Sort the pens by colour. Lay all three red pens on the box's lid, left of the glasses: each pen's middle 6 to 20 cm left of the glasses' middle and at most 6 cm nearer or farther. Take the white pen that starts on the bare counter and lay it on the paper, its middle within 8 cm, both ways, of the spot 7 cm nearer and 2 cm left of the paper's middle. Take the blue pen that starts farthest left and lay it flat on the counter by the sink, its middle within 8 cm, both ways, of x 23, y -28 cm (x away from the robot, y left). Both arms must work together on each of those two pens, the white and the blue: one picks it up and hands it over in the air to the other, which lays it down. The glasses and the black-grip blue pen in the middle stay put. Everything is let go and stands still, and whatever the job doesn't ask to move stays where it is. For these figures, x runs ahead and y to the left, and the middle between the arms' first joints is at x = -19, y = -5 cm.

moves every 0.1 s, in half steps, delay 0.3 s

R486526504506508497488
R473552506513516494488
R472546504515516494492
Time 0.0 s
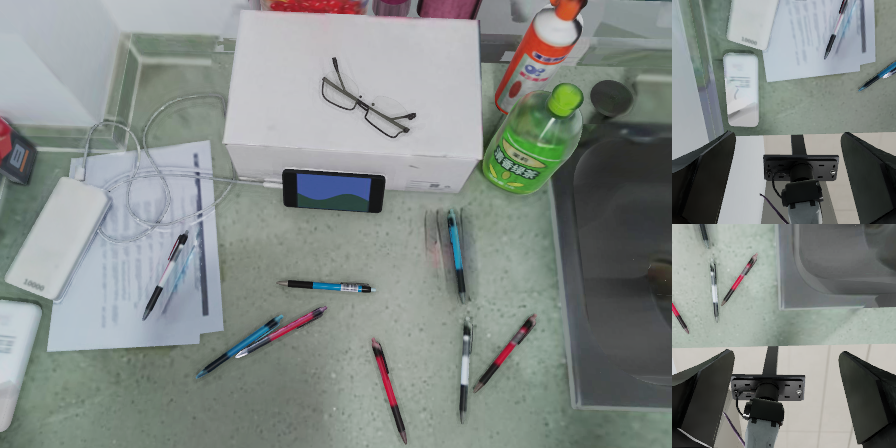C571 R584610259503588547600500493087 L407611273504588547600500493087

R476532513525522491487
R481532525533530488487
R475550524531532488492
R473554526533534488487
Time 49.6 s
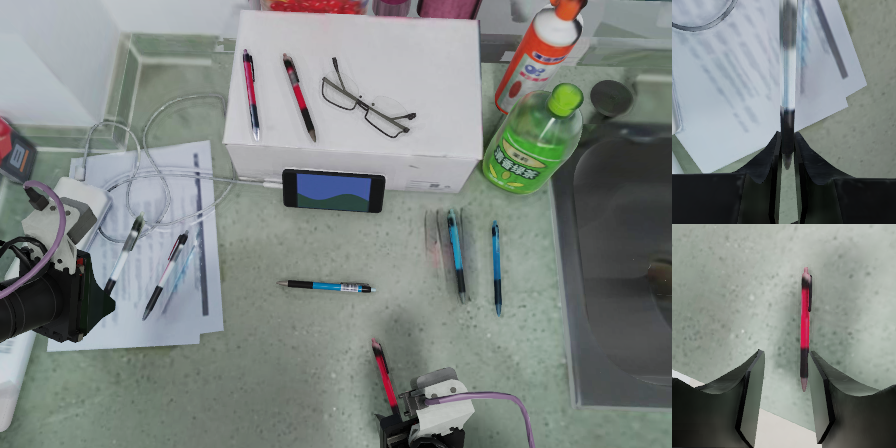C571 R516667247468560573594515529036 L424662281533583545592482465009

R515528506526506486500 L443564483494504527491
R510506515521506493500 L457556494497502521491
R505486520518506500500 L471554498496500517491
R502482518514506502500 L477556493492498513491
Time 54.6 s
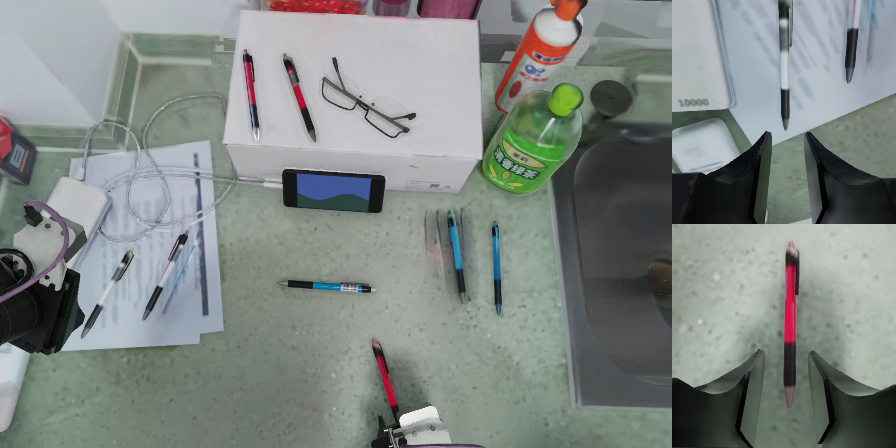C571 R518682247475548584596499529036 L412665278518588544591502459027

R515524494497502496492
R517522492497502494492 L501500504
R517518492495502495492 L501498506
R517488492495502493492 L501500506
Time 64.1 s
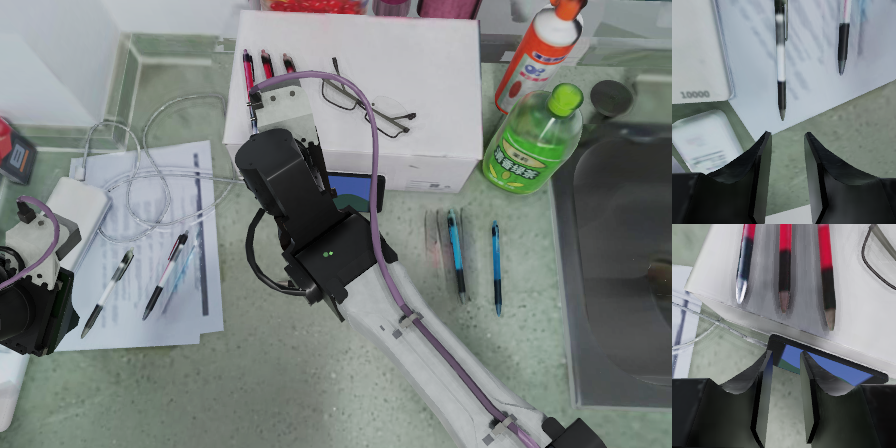C571 R484652325481554582597496525023 L412663277519589541591500459027

R505374475529508518500
R499376480527508521500
R498378486527508521500
R499382490527508521500
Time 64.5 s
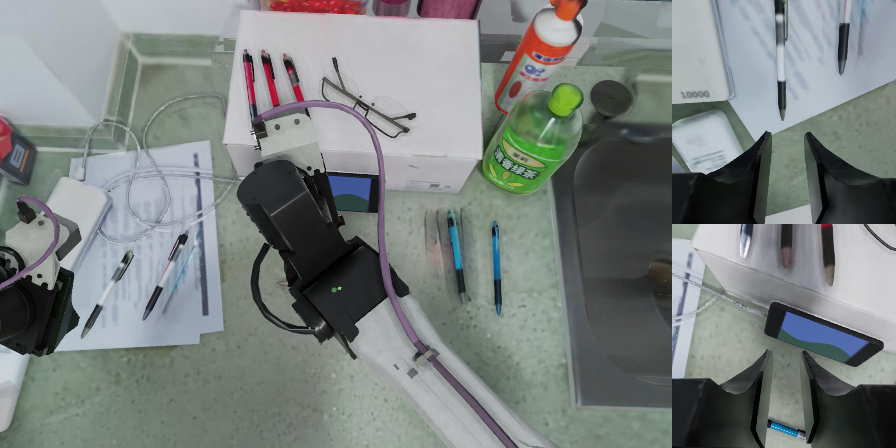C571 R486651315481555581596494526023 L412663277519589541591500459027

R501384492527508519500
R501384492527508519500
R499384492527508519500
R499384494527508519500
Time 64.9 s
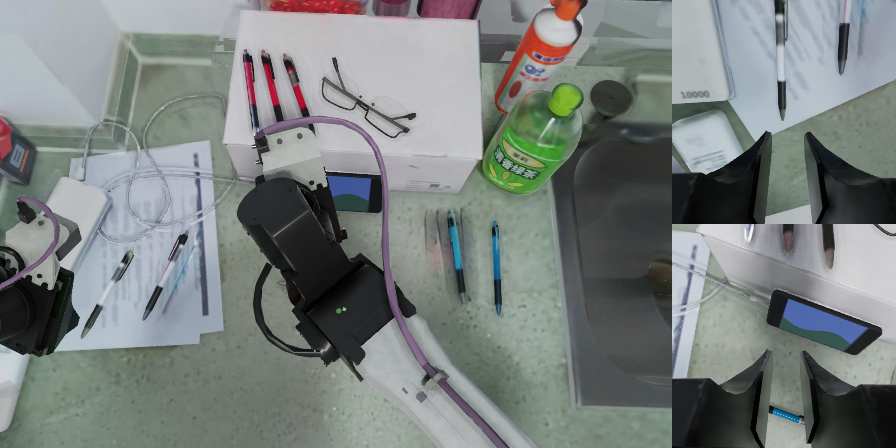C571 R487650312481555581596495526023 L412663277519589541591500459027

R498384498527508519500
R497388504527508519500
R497390506527506519500
R497392508527506519500
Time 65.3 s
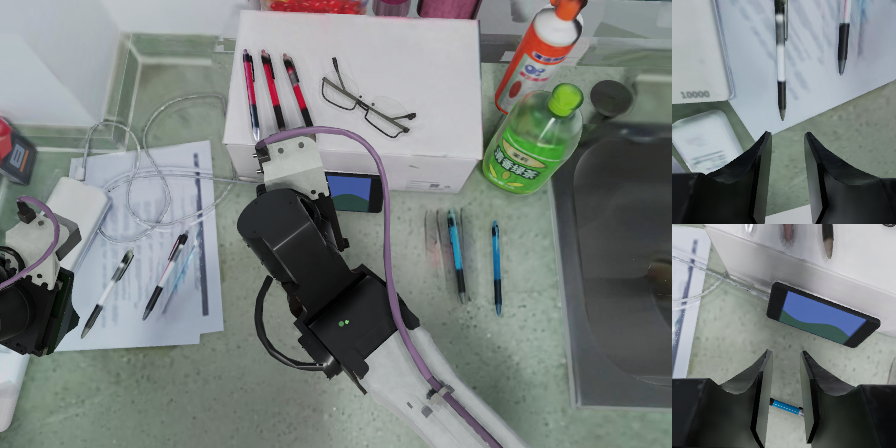C571 R488649309482555582597494526023 L412663277519589541591500459027

R497392506527506519500
R497388508527506519500
R497396506524506517500
R497422506518504514500
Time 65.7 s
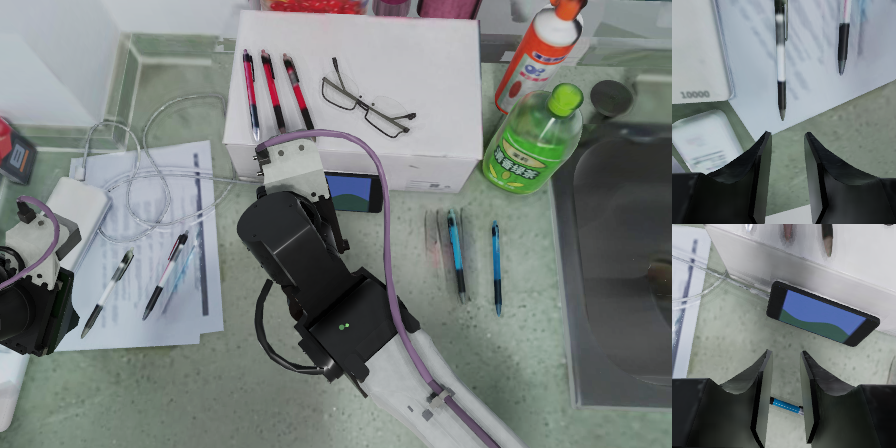C571 R488649308482555582597494525023 L412663277519589541591500459027

R499458504509502509500
R499488504
hold
hold
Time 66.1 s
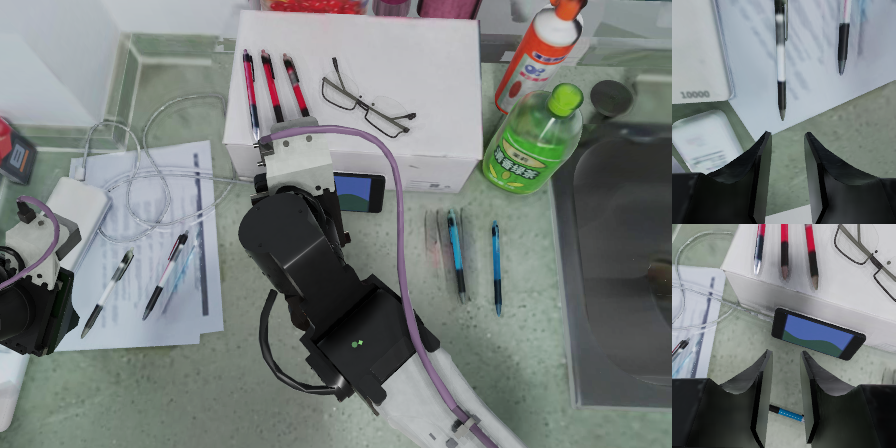C571 R487636309480544588597499523023 L412663277519589541591500459027

hold
hold
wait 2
R500506500
R500508500
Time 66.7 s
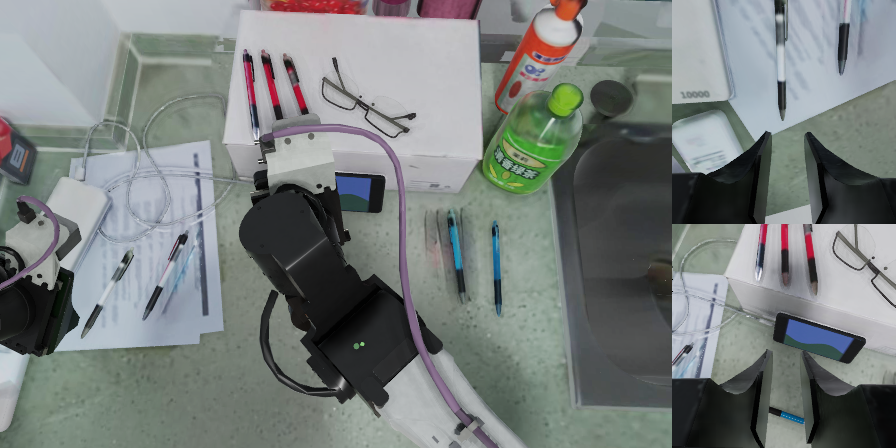C571 R487634309480542588598500522023 L412663277519589541591500459027

R500508500
R500508500
R500508500
R500510498
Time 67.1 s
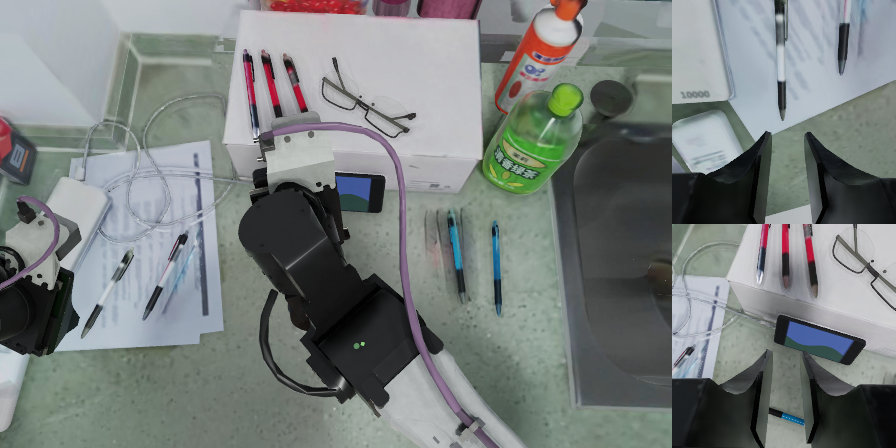C571 R487634310480542589598500522023 L412663277519589541591500459027

done
